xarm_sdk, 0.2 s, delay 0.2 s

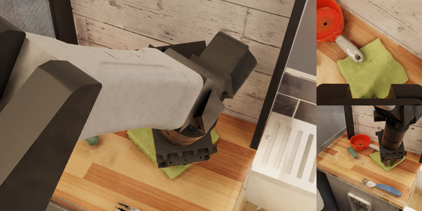R 307 -52 19, 37 26 -89, 57 -82 -1, 18. Camera -22 -168 622, 55 24 -80, 41 -91 0
arm.set_servo_cartesian([306.7, -52.3, 19.3, -179.6, -27.2, 34.5])
arm.set_gripper_position(208)

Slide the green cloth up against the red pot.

arm.set_servo_cartesian([328.7, -19.0, 11.8, -178.8, -26.5, 52.1])
arm.set_gripper_position(210)
